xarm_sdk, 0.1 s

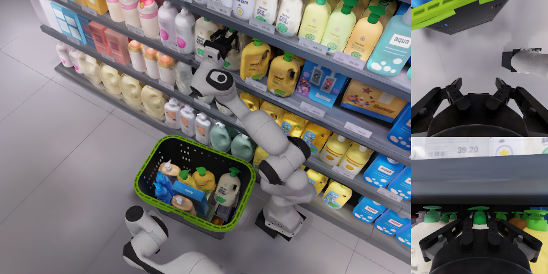R 542 -517 991, 19 -94 30, -98 -20 1, 29. L 322 304 444, -5 2 -100, -100 3 5, 85. Camera -166 485 1991, 36 -42 -83, -76 -65 0
right.set_servo_cartesian([542.0, -516.8, 990.9, 1.5, -72.7, 99.9])
right.set_gripper_position(292)
left.set_servo_cartesian([321.8, 303.9, 444.1, 177.1, 1.0, -92.0])
left.set_gripper_position(849)

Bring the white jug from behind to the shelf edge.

right.set_servo_cartesian([533.4, -517.7, 986.0, -0.6, -72.9, 101.4])
right.set_gripper_position(172)
left.set_gripper_position(850)
